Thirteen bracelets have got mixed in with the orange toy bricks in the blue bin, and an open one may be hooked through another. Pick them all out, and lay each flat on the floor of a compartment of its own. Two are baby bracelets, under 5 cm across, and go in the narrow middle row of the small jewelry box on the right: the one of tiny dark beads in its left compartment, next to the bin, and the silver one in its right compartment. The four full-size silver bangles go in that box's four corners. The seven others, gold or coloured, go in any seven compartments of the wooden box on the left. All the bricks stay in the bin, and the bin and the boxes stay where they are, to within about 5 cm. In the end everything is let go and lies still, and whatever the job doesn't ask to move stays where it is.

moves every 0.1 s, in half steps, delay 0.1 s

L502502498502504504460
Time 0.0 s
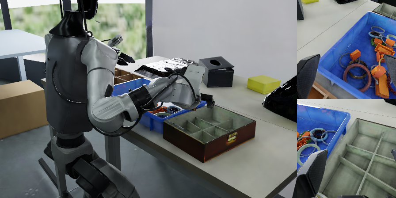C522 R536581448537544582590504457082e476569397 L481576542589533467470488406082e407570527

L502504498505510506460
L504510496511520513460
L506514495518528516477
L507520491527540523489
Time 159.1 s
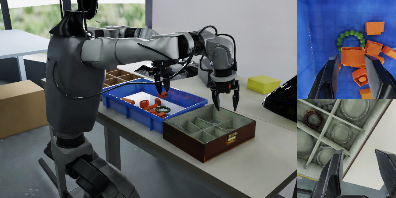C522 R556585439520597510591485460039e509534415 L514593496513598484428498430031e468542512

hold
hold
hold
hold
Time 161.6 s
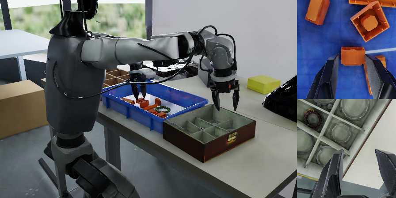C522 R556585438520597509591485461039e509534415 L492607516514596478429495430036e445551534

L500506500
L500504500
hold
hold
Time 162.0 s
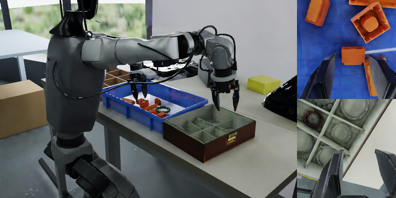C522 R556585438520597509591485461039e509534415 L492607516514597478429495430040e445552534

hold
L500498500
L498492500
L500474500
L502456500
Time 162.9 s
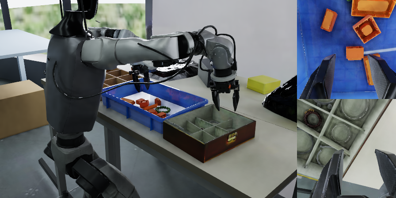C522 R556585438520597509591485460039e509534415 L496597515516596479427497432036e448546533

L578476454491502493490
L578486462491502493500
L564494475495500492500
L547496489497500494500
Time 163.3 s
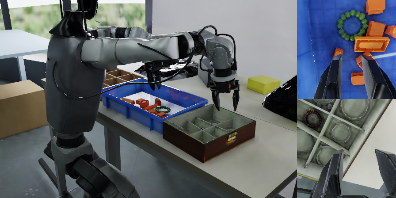C522 R556585438520597509591485460039e509534415 L510593505519594472424496435022e458545525

L524498497
L512498501
L502498504
hold
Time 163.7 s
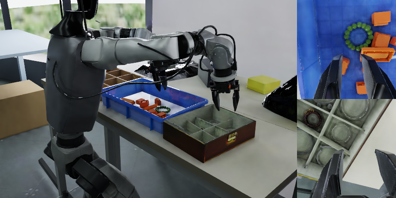C522 R556585438520597509591485460039e509534415 L513593504520594471425496434022e461545523

hold
L502498502
L502498504
L502498502
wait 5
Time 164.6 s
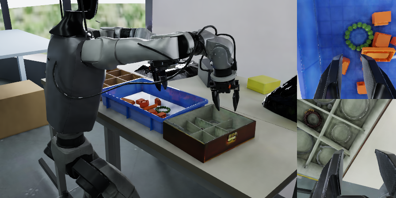C522 R556585438520597509591485460039e509534415 L513593504521594472424497435022e461545522

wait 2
L504510498500504500506
L510522495500508500506
L517546490500514500500
L521568488500518500500
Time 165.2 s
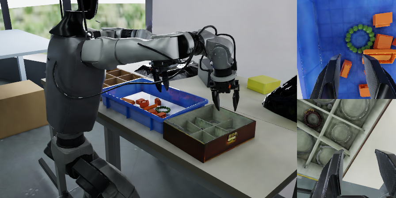C522 R556585438520597509591485460039e509534415 L515595503520594471422497437027e462546521

L521572488500514500500
L519568492502508500500
L512556497
L508548501
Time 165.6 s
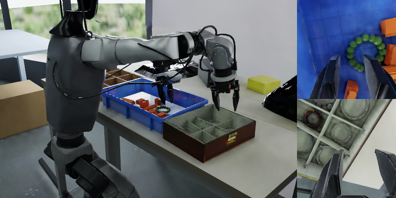C522 R556585438520597509591485460039e509534415 L519607499517593469417497445028e466552513

L504534504
L500526504
L498516504
L496510502
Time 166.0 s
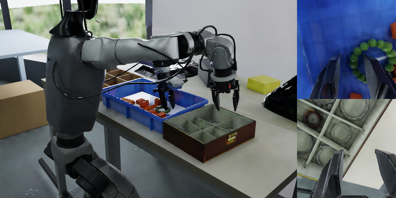C522 R556585438520597509591485460039e509534415 L520611499518593469417498444028e467555509

L496508502500500502472
L494506503500500502472
L494506503500500502486
L494506501500500502489
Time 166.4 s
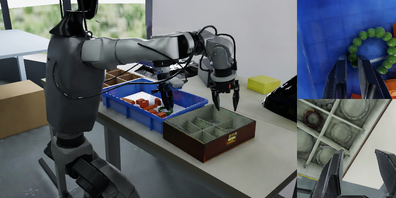C522 R556585438520597509591485460039e509534415 L520611500519593469417498444012e467555508

L496508498500500502489
L496508500500500502489
L494508501
L494506501
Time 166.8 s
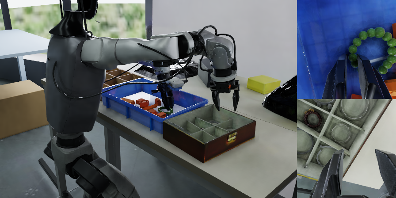C522 R556585438520597509591485460039e509534415 L520611499519593469417498444012e467555508

L498506498
L504504496
L508494497
L512484499
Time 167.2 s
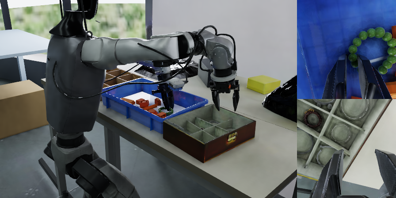C522 R556585438520597509591485460039e509534415 L521611498518593469417497445012e468554507

L510462503
L506448503
L500430504
L495422494
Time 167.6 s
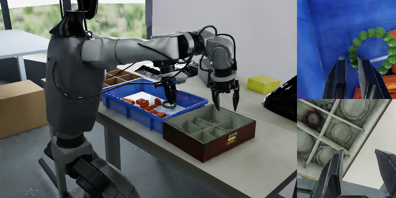C522 R556585438520597509591485460039e509534415 L523603499519594471417499444012e470550504

L494434483
L493454487
L493478493
L496492496
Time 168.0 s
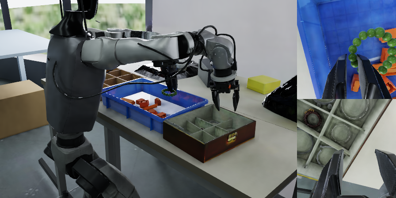C522 R556585438520597509591485460039e509534415 L523592499518594471417499444012e469544509

L498500496
hold
hold
hold
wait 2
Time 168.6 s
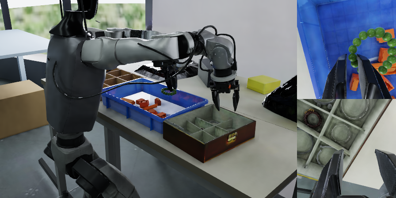C522 R556585438520597509591485460039e509534415 L523591498518594470417498444012e469544509

hold
hold
hold
L495498511500498500490
L490498519500496498490
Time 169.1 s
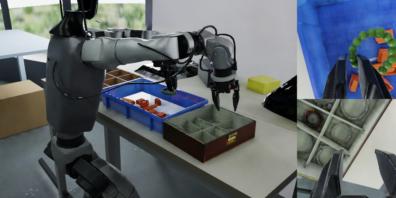C522 R556585438520597509591485460039e509534415 L523591498518594470417498444012e468544510

L478496539502492498490
L469500546502488498490
L456498563502484496490
L450496578501482494490
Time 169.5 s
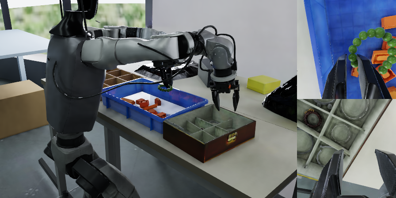C522 R556585438520597509591485460039e509534415 L517591509522594474422500437012e462543520

L443496586503480494490
L441494591503480492490
L440496597505478491490
L442494603505476491490
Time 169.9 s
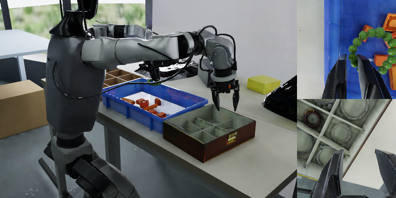C522 R556585438520597509591485460039e509534415 L507590526527594480432504427012e451543531

L444494600505478491490
L445494604505478489490
L445496606507478489490
L445498608507478491490
